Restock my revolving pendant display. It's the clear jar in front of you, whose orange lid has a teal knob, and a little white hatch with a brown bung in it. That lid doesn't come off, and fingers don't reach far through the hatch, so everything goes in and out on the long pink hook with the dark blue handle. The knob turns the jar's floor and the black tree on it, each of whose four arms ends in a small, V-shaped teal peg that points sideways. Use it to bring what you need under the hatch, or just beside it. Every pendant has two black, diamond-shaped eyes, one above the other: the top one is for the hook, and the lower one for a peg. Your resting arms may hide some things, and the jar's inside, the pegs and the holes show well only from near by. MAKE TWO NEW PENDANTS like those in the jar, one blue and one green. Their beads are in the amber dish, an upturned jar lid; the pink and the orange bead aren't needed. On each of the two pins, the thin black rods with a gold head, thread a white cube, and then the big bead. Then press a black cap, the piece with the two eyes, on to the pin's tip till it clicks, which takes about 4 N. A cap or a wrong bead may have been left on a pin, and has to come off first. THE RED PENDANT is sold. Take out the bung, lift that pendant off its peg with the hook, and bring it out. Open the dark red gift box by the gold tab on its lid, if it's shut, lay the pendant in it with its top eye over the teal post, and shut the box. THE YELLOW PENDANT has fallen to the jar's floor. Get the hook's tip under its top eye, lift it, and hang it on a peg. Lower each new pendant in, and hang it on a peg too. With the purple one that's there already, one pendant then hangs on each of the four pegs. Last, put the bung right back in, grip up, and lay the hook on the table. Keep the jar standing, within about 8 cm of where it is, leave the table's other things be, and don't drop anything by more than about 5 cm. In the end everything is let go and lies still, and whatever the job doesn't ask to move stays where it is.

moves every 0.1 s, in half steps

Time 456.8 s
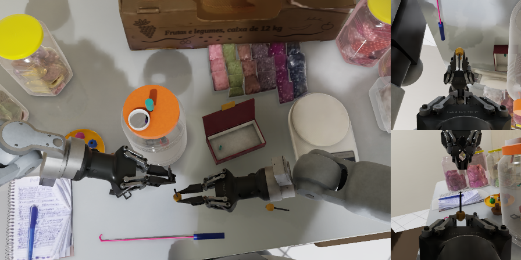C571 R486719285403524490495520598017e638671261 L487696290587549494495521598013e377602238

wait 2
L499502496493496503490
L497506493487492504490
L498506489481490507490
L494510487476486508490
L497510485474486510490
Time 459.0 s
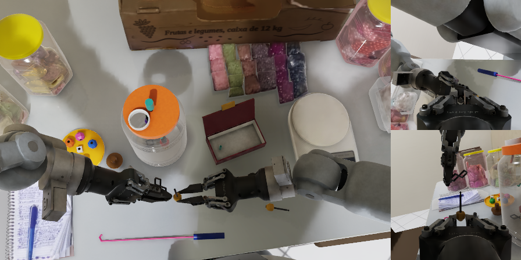C571 R486719285403524490495520598017e638671261 L484702282580559488442571459013e392580252

L492506499437456511490
L490508498447464511490
L488528498465478514490
L486548498483494517490e528508539
L484564499482498519490e519524544
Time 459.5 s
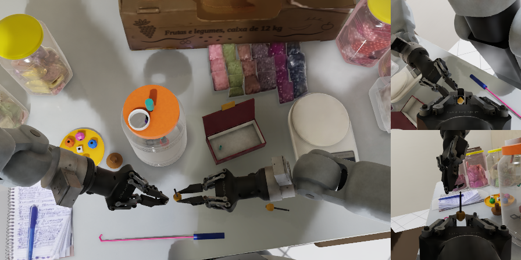C571 R486718285403524490495520598017e638671261 L482709281576563484449542425013e408573267

L487568506480498521490
L489554506485500518490
L487556506484498520490e514530537
L485568503480496523490e506544538
L493552505485498516490
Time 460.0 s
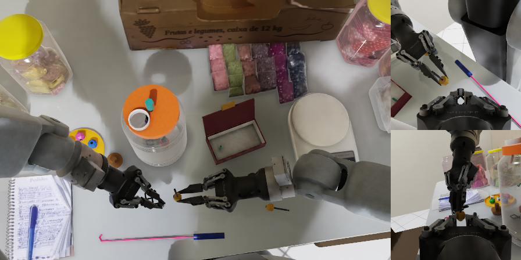C571 R486718285403524490495520598017e638671261 L479724281564572474446519418013e414581279

L491554506485500516490
L487560506482498519490e504550533
L487556506485498518490e484554520
L496542511492498509490
L498538510497500506490
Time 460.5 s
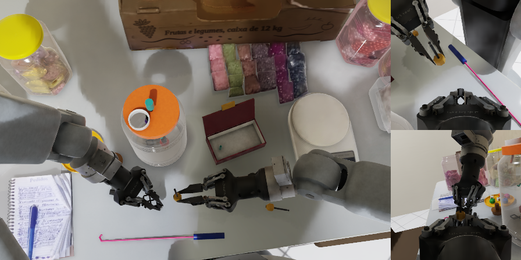C571 R486718285403523490495520598017e638671261 L477737281556576466446502416013e416591286

L497532504497500504490e477538502
L497522504497500504490e467534492
L501518506
L503516507
L499516504e479524494
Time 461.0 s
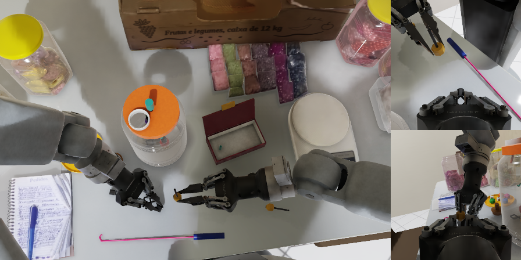C571 R486718285403523490495520598017e638671261 L476742281554576465446500416013e412597286

L499514504e473524491
L501514504
L501514504
L499512504
L501506504e487514494
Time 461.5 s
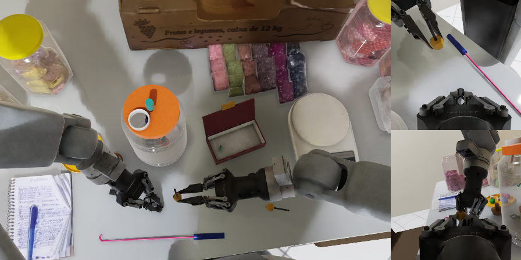C571 R486718285403523490495520598017e638671261 L476745281554576465446500416013e409601285

L501504504e487510494
L501502504
hold
hold
hold
hold
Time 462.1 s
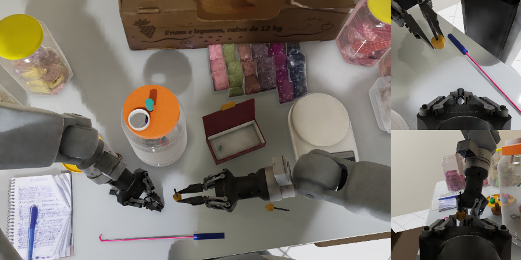C571 R486718285403523490495520598017e638671261 L476745281554576465446500416013e408602284

hold
hold
L500500500500500500514
L500500500500500500512
L500500500500500500509
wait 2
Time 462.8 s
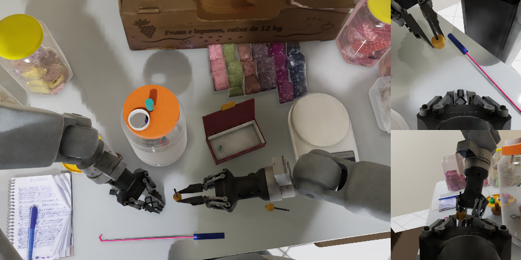C571 R486718285403523490495520598017e638671261 L476745281554576465446500416023e407601284

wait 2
L491488505
L484476511
L464468522502494502500
L449466525501488504500e454478451
L439476526501482508500e447484444
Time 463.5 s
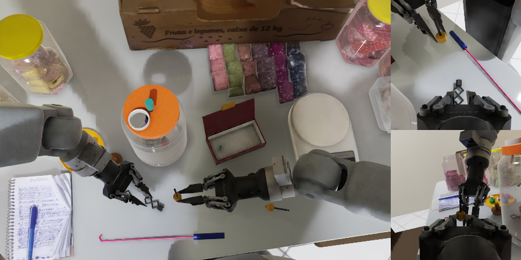C571 R486718285403523490495520598017e638671261 L468739286554578468450499413023e402597278

L438488528502478511500
L449492522503482509500
L448494517502482511500
L440492520502480513500
L448492517503482509500e472490461
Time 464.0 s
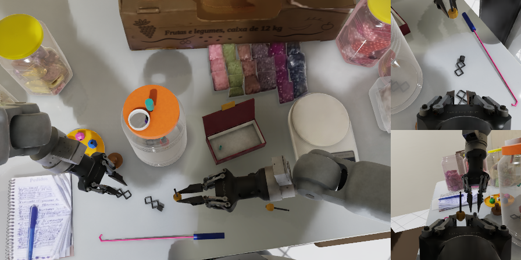C571 R486718285403523490495520598017e638671261 L453737292550584479466497406023e396592268

L448494521503482509500e472494461
L439494524502478511500
L451494524503482509500
L451496522502482511500
L442494530502478513500
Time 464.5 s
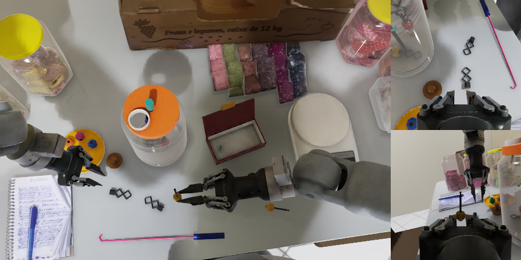C571 R486718285403523490495520598017e638671261 L439736298545589489483496401023e392590261

L438494540502476513500
L437496544503474515500
L451496534502480513500e489498480
L461496536502480511500e490504486
L468498543503480509500
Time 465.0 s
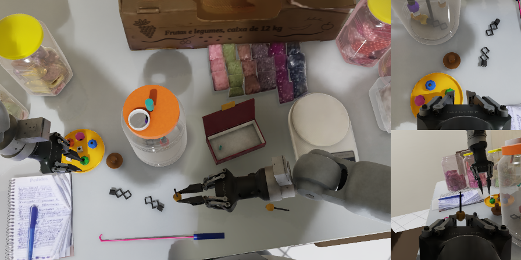C571 R486718285403523490495520598017e638671261 L426735307535594498504497400023e390589258

L472496542503482509500
L481498525503490507500
L488498522501492504500
L488498522501492506500
L488500522501492506500
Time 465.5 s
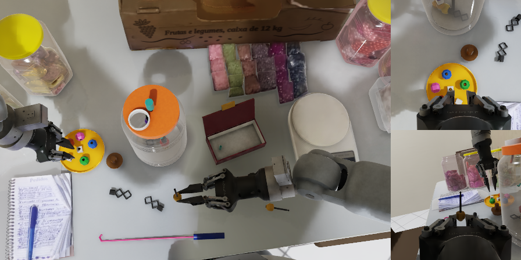C571 R486718285403523490495520598017e638671261 L422735314530595503514498401023e391588259

L491500517501494504500
L491500515502494502500
L494500513502494502500
L494500513
L494500511500496502500
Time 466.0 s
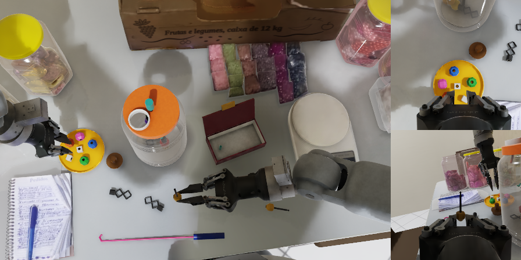C571 R486718285403523490495520598017e638671261 L419735317527596505519499402023e392588260

L494498513499494504500
L497500508
Le495504495
Le493506493
hold
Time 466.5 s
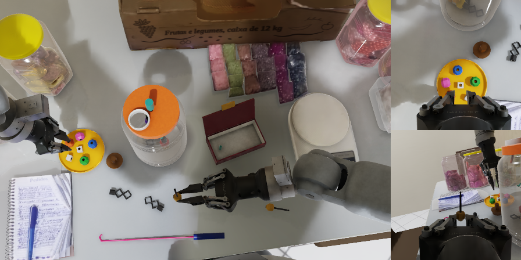C571 R486718285403523490495520598017e638671261 L419735319525597505521499402023e392589261

hold
hold
L502508498
L504518499
L510528502500502498500
L511534504
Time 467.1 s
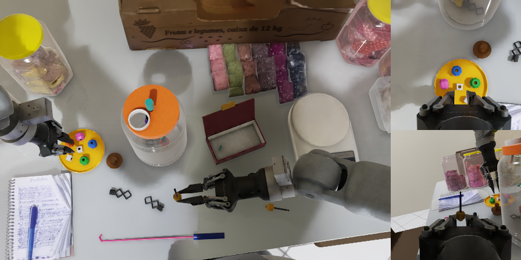C571 R486718285403523490495520598017e638671261 L420739318526596505521499402023e392591262

L513538504
L513538504
L509520504500502500484
L504504503502502500484
L503498505502500500489
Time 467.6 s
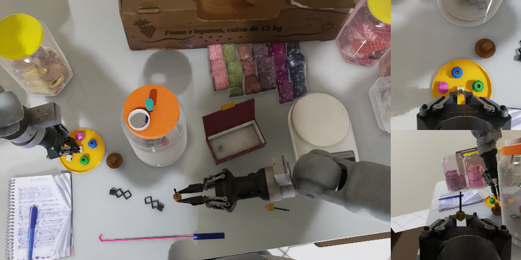C571 R486718285403523490495520598017e638671261 L422745319526596505520500402013e393595266

L504498501500500500494
L504500499500500500494
L504500499500500500494
L502478500
L500456502
L500448502
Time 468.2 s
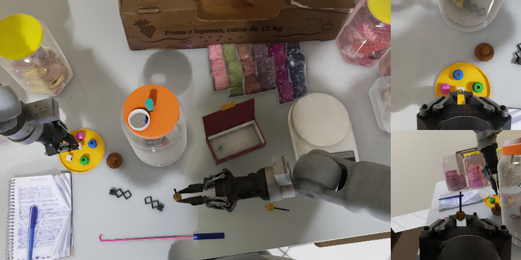C571 R486718285403523490495520598017e638671261 L422739320526596505520500402013e393592264

L501452496e488478465
L501472496e490492476
L502492500
hold
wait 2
L519488487498500500490
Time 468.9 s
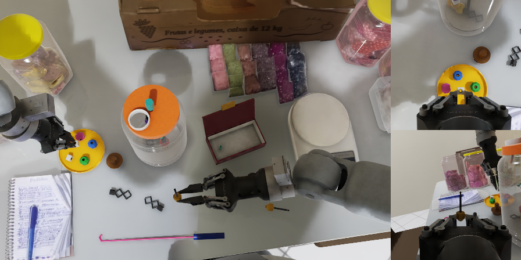C571 R486718285403523490495520598017e638671261 L422734319526597505520500402013e391589260

L534476478496500499490
L561460466492500497490
L574450458491500496490
L583444458492502497490
L581446455492502497490
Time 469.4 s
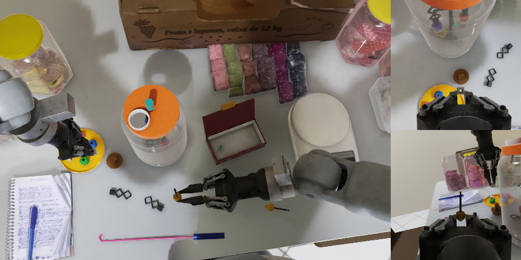C571 R486718285403523490495520598017e638671261 L438723310528596499521493403013e393582256

L579446453491500496490e502478478
L579446453491500496490e502480480
L581444455492500497490
L579446455492502497490
L579446455492502497490
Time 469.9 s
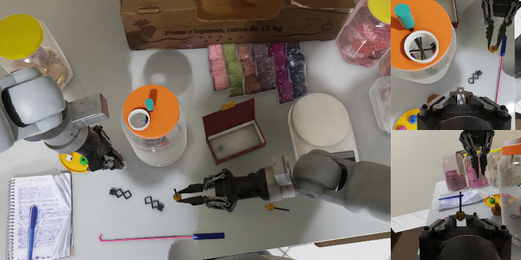C571 R486718285403523490495520598017e638671261 L458709299531595492522484404013e396575252

L575446454492500499490
L575448454492502499490e542450501
L575450456492502497490e552444505
L555472467
L535494476498502502490
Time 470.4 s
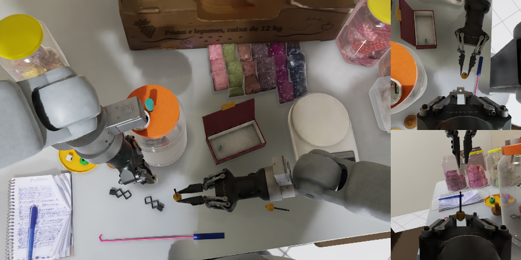C571 R486718285403523490495520598017e638671261 L475698289533593486522478405013e404566253

L526502480496500501490e542474518
L516510489e543472520
L503518494
L503518494
L503514494
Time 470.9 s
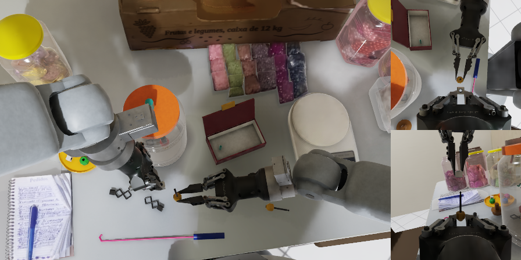C571 R486718285403523490495520598017e638671261 L479701287533593485522477405013e410563257

L503512496e526488513
L503514496e530484513
L501514496
L501510496
L501506496
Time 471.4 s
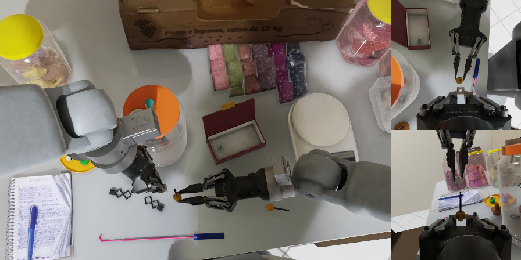C571 R486718285403523490495520598017e638671261 L479703286533593485522477405013e413562259

hold
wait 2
L520506503501500496490
L541510509503498494490
L529510507
L510510500
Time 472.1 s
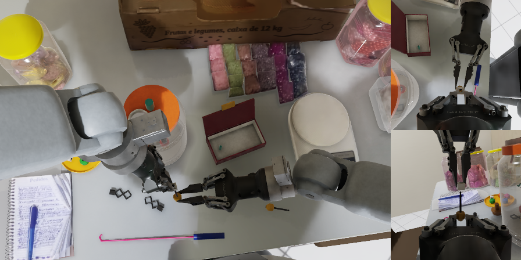C571 R486718285403523490495520598017e638671261 L484705287535593486522478405013e414564263

L502510498
L503512496
L501512496
L501512496e510500510
L501520496e509506516
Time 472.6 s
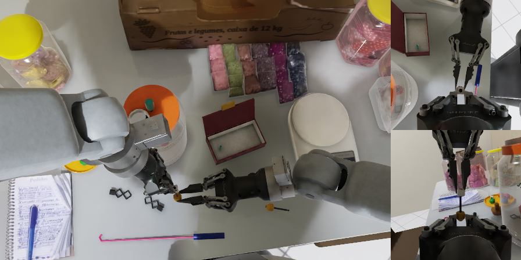C571 R486719285403524490495520598017e638671261 L485708287535593487522478405013e415565265

L501524494
L501522494
L501512496
L500512498
L500512498
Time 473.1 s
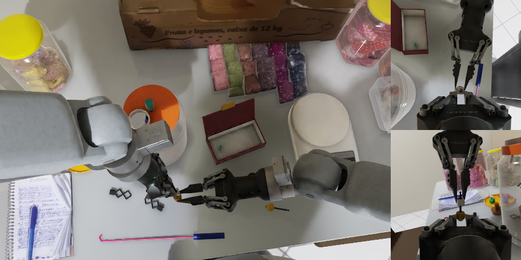C571 R486719285403524490495520598017e638671261 L485713286535593486522478405013e416567268

L500514498
L500512498
L500512498
L500512498
L500508498
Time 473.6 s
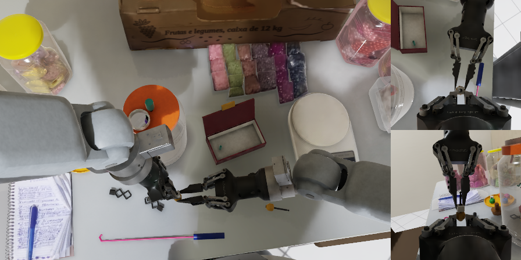C571 R486719285403524490495520598017e638671261 L486716285535593486522478405013e416569270

hold
hold
hold
L498500500500500500514
L498500500500500500512
L500500502500500500510
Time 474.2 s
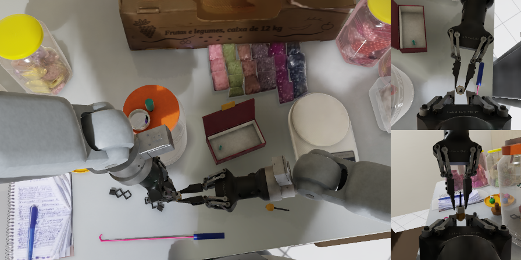C571 R486719285403524490495520598017e638671261 L486716285535593486522478405023e416569270

hold
hold
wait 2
L493484503
L487466504
L461468513505506497510
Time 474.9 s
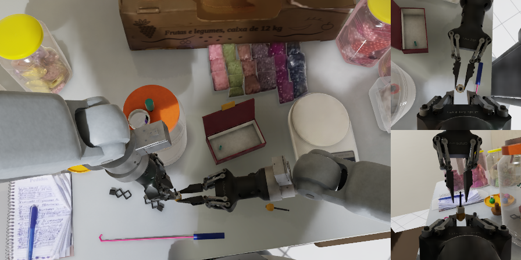C571 R486719285403524490495520598017e638671261 L483712286535593486520478405026e414567267

L440478518509514495510
L459490515507506497507
L460502517507508495500e464512475
L442512516510516492500e452524471
L431516522512516492500
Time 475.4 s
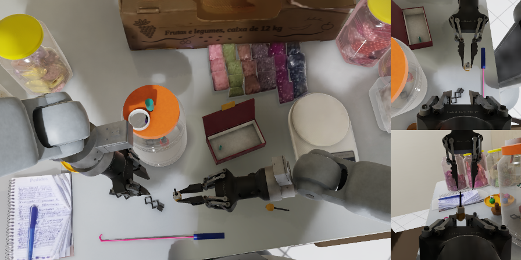C571 R486719285403524490495520598017e638671261 L470712289539592488506485401034e405569258

L433516523512516492500
L433516525512516492500
L433518525511516494500
L437520525509514494500
L436524527507514495500e465536490
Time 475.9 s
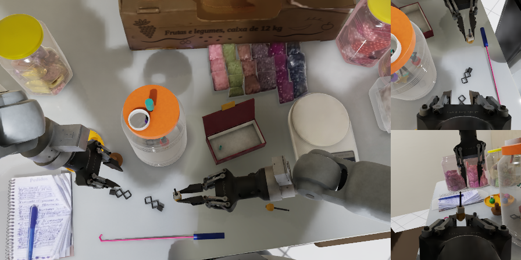C571 R486719285403524490495520598017e638671261 L453716295543590490488495401034e397574254

L436524527507514495500e469536492
L443524533507514495500
L439530534504514499500
L437532536504514501500
L461518526504506501500
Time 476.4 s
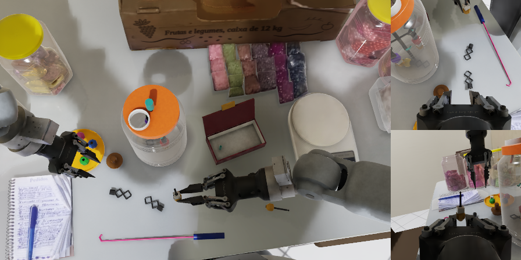C571 R486719285403524490495520598017e638671261 L440723301543589487474499403034e394582257

L465520526502506500500e490526510
L458530531502512500500e494538523
L448536540502510502500
L465522528502506502500
L471516523502506502500
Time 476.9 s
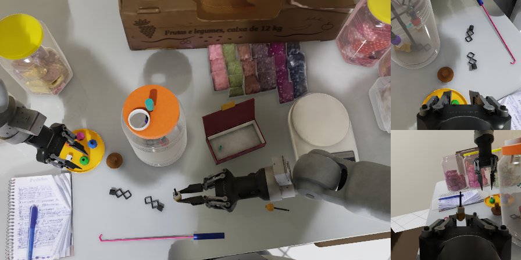C571 R486719285403524490495520598017e638671261 L430730307541590485466500406034e393589262

L476516520502506500500
L474518520502506502500e491528506
L478514519e489528502
L485510516500502500500
L488508512
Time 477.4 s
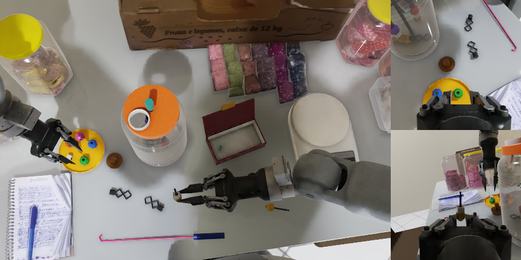C571 R486719285403524490495520598017e638671261 L425733311540590483462499408034e392594265

L488508510
L490506508502502500500e489518494
L490506508e487520492
L492506509500502500500
L492506509
